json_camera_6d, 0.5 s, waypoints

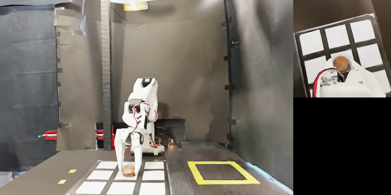R -44 165 456, -13 91 -39, -95 0 30, 31. Camera 193, -2 -100 -2
{"arm": {"position": [-0.044, 0.165, 0.456], "rotation": [-0.274, -0.407, -0.872, -0.954, -0.003, 0.301], "gripper": 0.031}}

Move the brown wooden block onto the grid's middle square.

{"arm": {"position": [-0.048, 0.167, 0.456], "rotation": [-0.276, -0.422, -0.864, -0.952, -0.003, 0.306], "gripper": 0.000}}
